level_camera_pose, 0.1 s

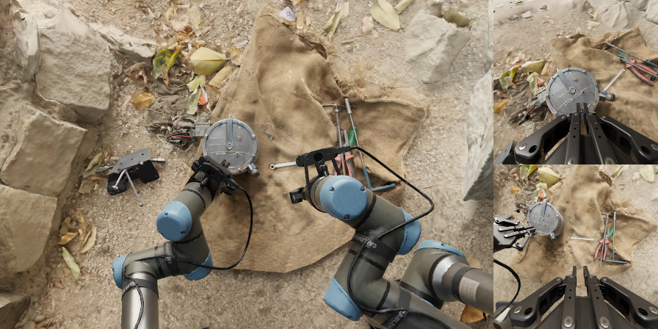R 157 1139 71, -4 99 14, 97 0 26, 17. L -62 1285 140, 34 80 50, 82 1 -57, 8. Camera 1439, 0 99 11, 100 0 0
R539785268496599514597500526017 L485821285534580550582501443008

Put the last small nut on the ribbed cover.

L482825296534580550582501443000
